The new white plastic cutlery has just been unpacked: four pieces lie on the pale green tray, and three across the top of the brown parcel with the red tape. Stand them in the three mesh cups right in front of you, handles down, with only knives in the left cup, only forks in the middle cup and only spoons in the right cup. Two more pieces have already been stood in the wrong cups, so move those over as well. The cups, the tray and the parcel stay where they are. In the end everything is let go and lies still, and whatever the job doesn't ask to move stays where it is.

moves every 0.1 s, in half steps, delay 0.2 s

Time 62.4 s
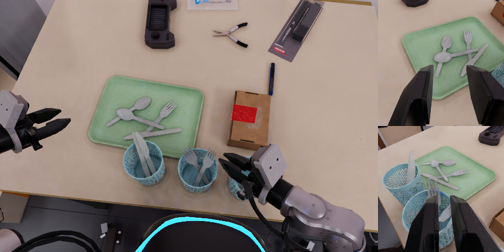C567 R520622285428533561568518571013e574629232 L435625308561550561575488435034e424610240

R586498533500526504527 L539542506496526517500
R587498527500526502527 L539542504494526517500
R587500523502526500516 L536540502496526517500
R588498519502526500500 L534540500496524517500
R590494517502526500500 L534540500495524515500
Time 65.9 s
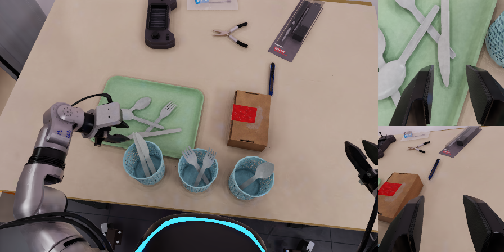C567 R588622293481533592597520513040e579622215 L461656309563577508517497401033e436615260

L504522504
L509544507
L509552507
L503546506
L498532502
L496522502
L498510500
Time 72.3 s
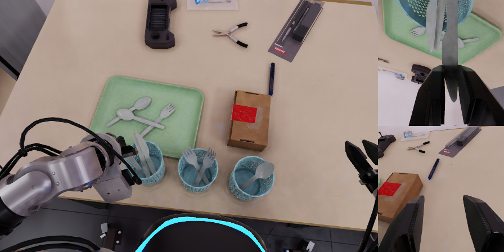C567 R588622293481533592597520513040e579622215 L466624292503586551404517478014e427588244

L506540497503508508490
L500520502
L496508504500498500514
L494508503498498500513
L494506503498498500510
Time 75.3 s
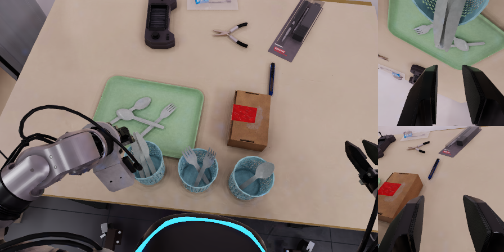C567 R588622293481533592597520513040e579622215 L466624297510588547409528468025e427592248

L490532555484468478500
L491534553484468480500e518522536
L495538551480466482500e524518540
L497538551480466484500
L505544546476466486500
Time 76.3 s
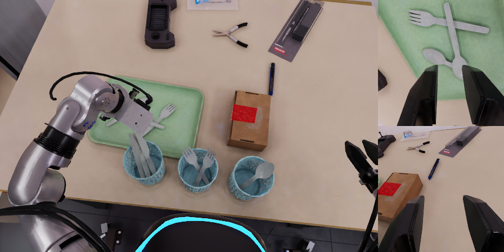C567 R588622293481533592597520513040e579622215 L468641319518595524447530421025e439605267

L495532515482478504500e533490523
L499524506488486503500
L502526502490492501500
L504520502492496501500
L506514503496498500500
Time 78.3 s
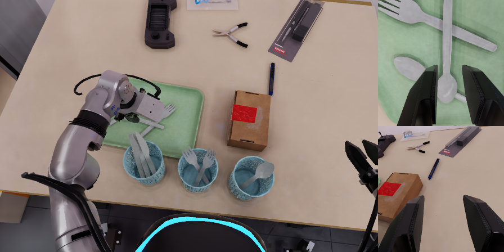C567 R588622293481533592597520513040e579622215 L467656321510599505465508407025e452607275

L503548506
L503558506
L490556503
L488540501
L486528497
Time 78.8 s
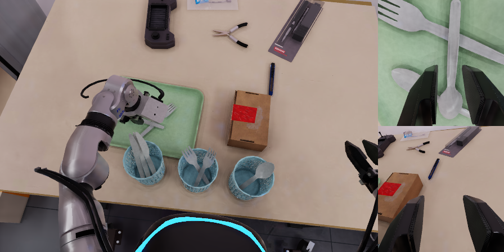C567 R588622293481533592597520513040e579622215 L470663323512599506466510406025e456609276

L491516495
L491514495
L491514495
L491514495
L493514493496498504474
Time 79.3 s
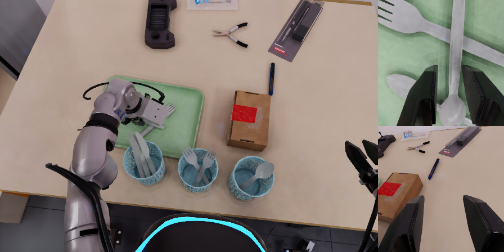C567 R588622293481533592597520513040e579622215 L469666323513599506466510407026e459611276

L491514493496498504474
L495514492498498502487
L495512492498500502490
L497512494496500502490
L493512493496500502490
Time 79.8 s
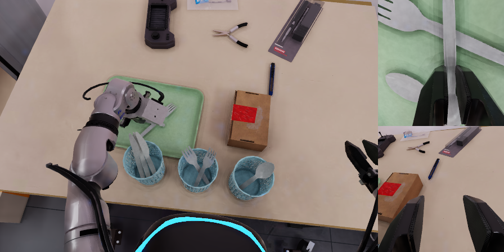C567 R588622293481533592597520513040e579622215 L469666323512599507466510406011e459610276

L493494493e486496497
L495474490
L497454490
L502440496
L504456500
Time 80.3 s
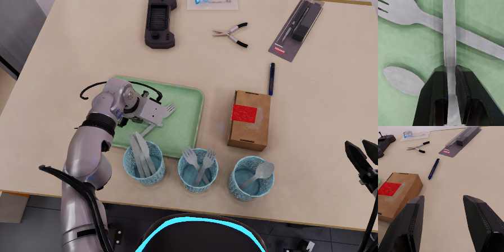C567 R588622293481533592597520513040e579622215 L467664322510599506467509406011e456610276

L508478501
L504492500
L500492502
L502492502
L500494502
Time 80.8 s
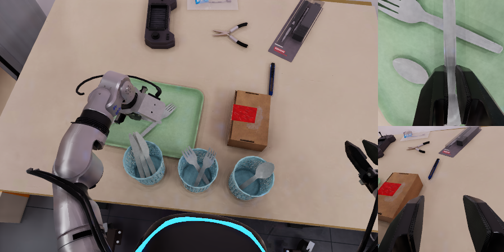C567 R588622293481533592597520513040e579622215 L468658322510599505466508406011e454607275

L502494502
L500496502
hold
hold
hold
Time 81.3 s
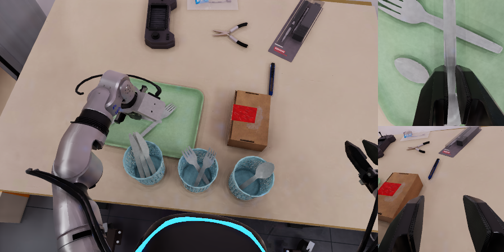C567 R588622293481533592597520513040e579622215 L468657322511599505467509406011e454606275

R484496500501492506492 L506492503504508504490
R470494497503484512492 L515486507509518505490
R451492495506476519495 L523478508513530509490
R439488492511470525500 L527474509517538512490
R433488491511468529500 L529472507520540514490
R431486489511466529500 L533472507520542514490
R428484487511464527500 L533472505518542514490
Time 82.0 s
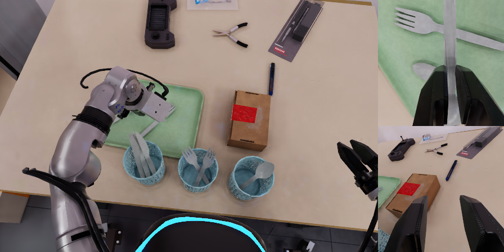C567 R580621292465527590592529527033e579622215 L472653324508599512451514414011e453604276

R428482487511464527500 L534470502518542514490
R428482485511466527500 L534470498518542514490
R428482483511466527500 L536470496520542514490
R428482483511464527500 L536472494520542514490
R428480483511464527500 L537472492518542514490
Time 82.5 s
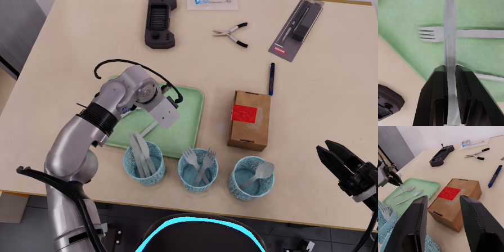C567 R567617289441510580575543550033e577626216 L479645325504597523426519435011e453601276

R426480486511464529500 L537470488518544514491
R422478488509464529500 L537470488520542514490
R417476495509466529500 L537472484517542512490
R411476499509466527500 L537472484517540512491
R434484501504476520500 L525480489513528509491
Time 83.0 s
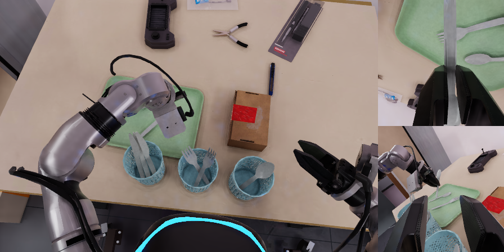C567 R552613287424491564552551569033e575630220 L487639323504594535408518464011e453597276

R435484509503480514500 L523484490513524509490
R429482517501484514500 L521482490513524509491e500480498
R422478520502482516500 L523480488513526509491e502478498
R447488512499488510500 L526476483515530510491
R470496501498492504500 L534478476515536512491
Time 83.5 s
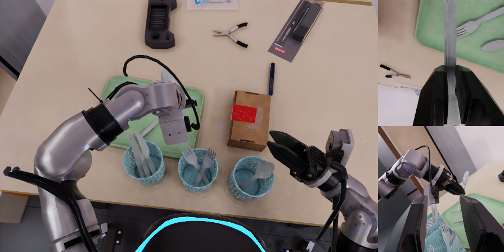C567 R537608290418477552534553578033e571634227 L493633320507590544402514487011e453594275

R485500495 L536472474520540514491
R487498495500494502500 L538470474520540514491
R489498495500494502500 L535470472522540514491
R489498495 L537468472524538514491
R492498497 L537470466524540514491
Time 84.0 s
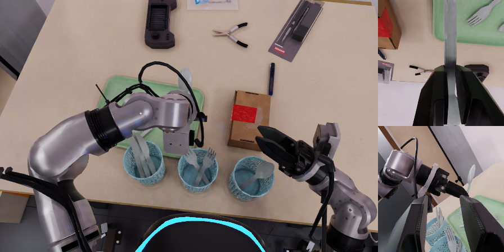C567 R533608292417475550531554578033e569635231 L500627315511585552401504515011e453590275

R494498497 L535470466524538516491
R498498498 L534474464522538516491
L532476462522538516491
L532480458522538516491
L530482457522538516491
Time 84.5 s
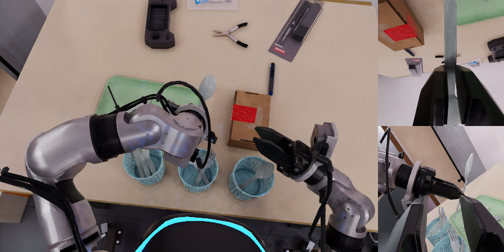C567 R532607291416475548529554579033e568635231 L507620308519577561410489542011e455586274

L519490472513526511491
L515492474513522511491
L515494474513522511491
L517494472513524511491
L510496483509516505491e504484496
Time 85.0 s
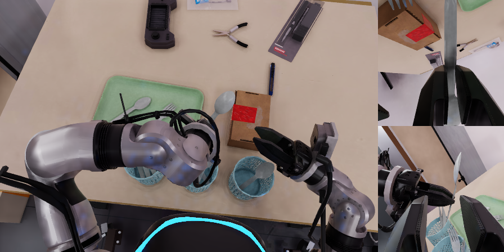C567 R532607291416475548529554579033e568635231 L512617300526572565423474559011e456583274

L509496487506512503491e503484494
L507500487507510505491
L509504487505510506491
L509502487507512505491
L507500487507512505491
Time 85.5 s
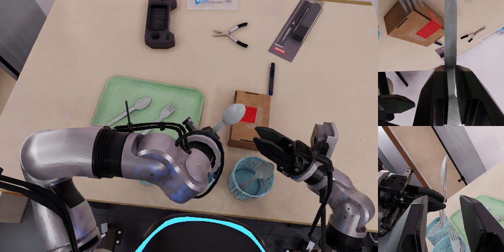C567 R532607291416475548529554579033e569635231 L514616296530569566433466566011e457580273

L507500487509512505491
L507500491506508503491
L506500497
L504500502
L502500504
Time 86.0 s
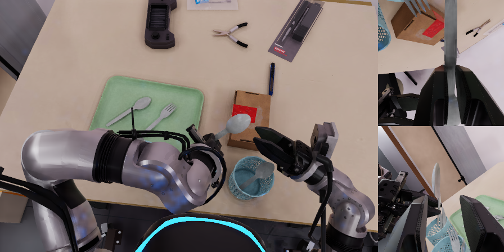C567 R532607291416475548529554579033e569635231 L515616293533567566439461569010e458579273

L502500504
L502500504
hold
hold
hold
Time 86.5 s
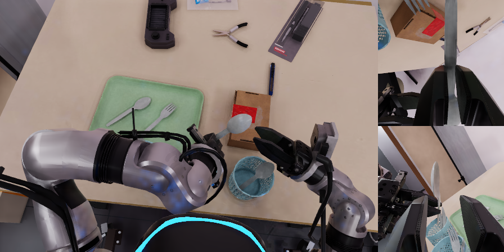C567 R532607291416475548529554579033e569635231 L515615293533566567439461569010e458579273

hold
hold
R483492506502502500500
R469484511504502498500
R461482510
R474490505
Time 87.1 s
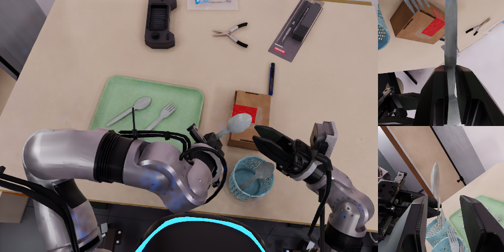C567 R531607292416475549530553579033e568636232 L515616293533566567439461569010e458579273

R478494504502500500500
R478492504
R479490506
R480490504502502500500
R482492504
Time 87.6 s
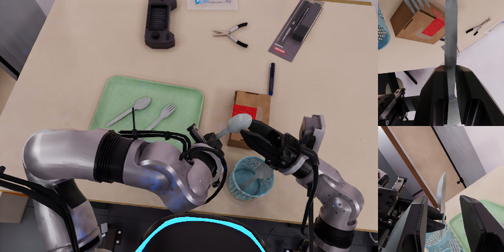C567 R526604294416475549531552580033e566636235 L515616293533567567439461569010e458579273

R482492502502500500500
R484492504
R486494503502500500500
R490496501
R494498499
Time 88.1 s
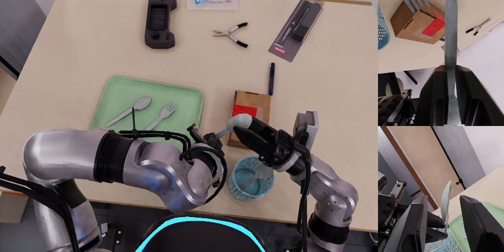C567 R523603295417475549532551580033e565636238 L515616293533567567439461569010e458579273

R496498498502500500468
R496498498502500500468
R496498500500500500482
R496498496502498502493
R496498496502496502493
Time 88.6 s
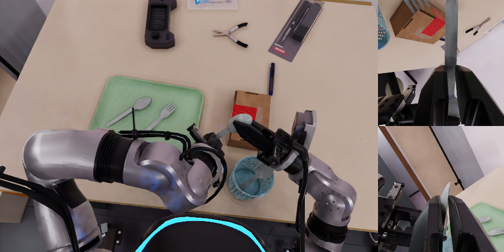C567 R522603296417476550534550580009e564636238 L515615293533566567439461569010e458579273

R496498496502496500493
R498498496
R498498496
R498498496
R498498496
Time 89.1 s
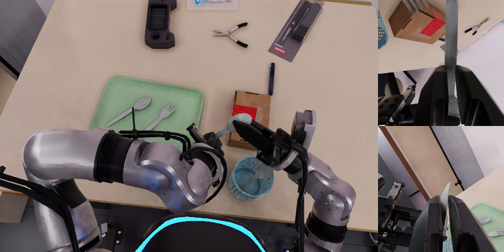C567 R522602296417475550533550580008e564636238 L515615293533566568439460569010e458579273

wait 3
L500500500498500500520
L502500500500500500520
R503504508498506500495 L498500502500498500514
R509506513496510498495 L498498502
R507504511498508498495
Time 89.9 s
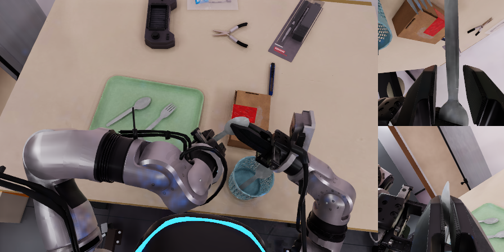C567 R521601294415474546529549582006e564636238 L515616293534567566439462570028e458579273

R507502505
R504502504
R504502504 L493488491
L488478479
L484464463
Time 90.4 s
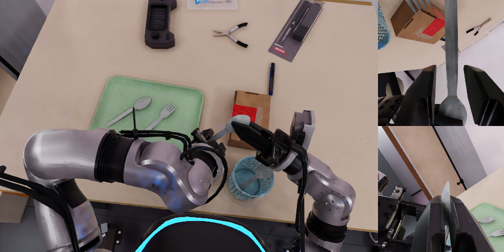C567 R521602295416475549532550581006e564636238 L515616293533567567439461569029e458579273

L483458455
R511500491505498491496 L471476477500498500500
R522500484510496485496 L462496502498494502500e465488477
R532500477514496476496 L446510526500488504500e456502478
R532500475511496475496 L435516535501486506500
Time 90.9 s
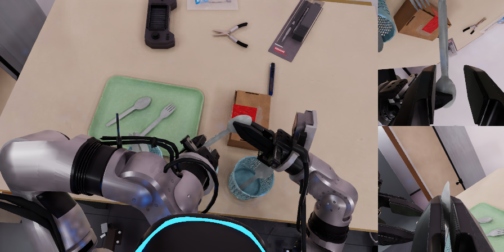C567 R523602294416476548533547582006e566635238 L510609288532566567437462568029e454575269

R532498475511496475496 L435518535501486506500
R528498475512496477496 L433516531501484506511
R528498475512496477496 L431516531501484508511
R528498475510496477496 L425516532501482508506
R520498484506498483496 L448512522501488506500
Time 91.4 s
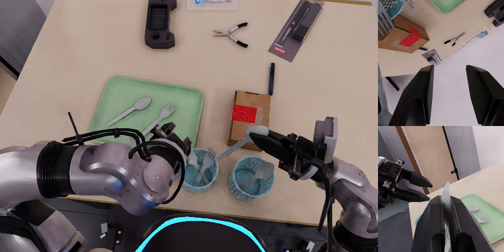C567 R529602289411488543538532587006e573629234 L496611295522567571430460559036e444577264

R518500484506498483496 L448510522503486506500
R520504482508498481496 L438510523503482508500
R522504480509498475496 L422514526503478508500
R517500486508498483496 L448510518501486506500
R511514487504498481496 L446510518501486506500
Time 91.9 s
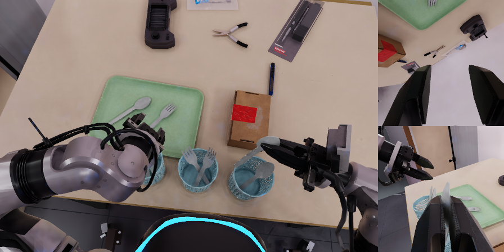C567 R534602284408500540539522589006e577624231 L482613300509566574423457548039e437580259

R509532487502498480496 L436510519501482508500
R506544483501498474496 L420512520501476508500
R505528489502500482496 L445508514503484508500
R501540492498498484496 L443506512503484508500
R497556492496498482496 L433508513501482508500
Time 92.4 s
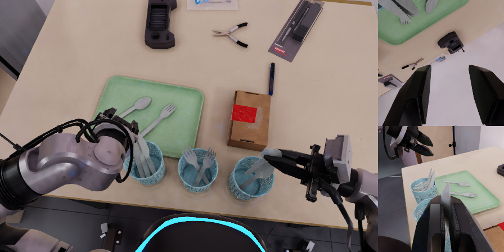C567 R536607281408513538539514591006e579622226 L467615304495565575419453535039e432582253

R495578490492498479496 L415508515501476510500
R495556492494500485496 L443506512501484508500
R495554494497502486496 L443506508501484508500
R495558494497502486496 L432506507501480508500
R495572494494502483496 L414506509501476510500
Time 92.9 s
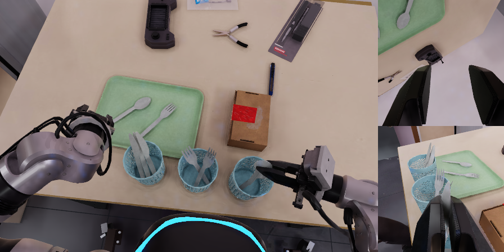C567 R535619278410526535539512591006e579623222 L453616307481563575417449522039e429584248

R498550498497502486496 L441504508501484508500
R498538500499502490496 L440504504501484508500
R500532498499504492496 L432504503501480510500
R500534498499504492496 L420502500501478510500
R500526498499502494496 L440502502499484508500
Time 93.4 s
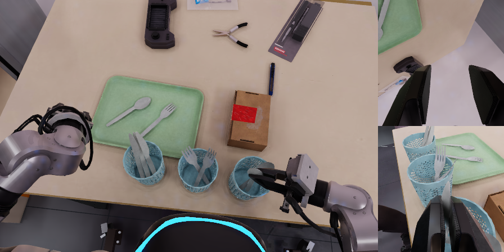C567 R534630277413535535541511591006e578625219 L439616308467561572417445509039e428585245

R500514500 L466502502499492506500
R502508500 L488504501
R502504500500502498515 L498504500
R502504502498502498515
R502502500498502500512
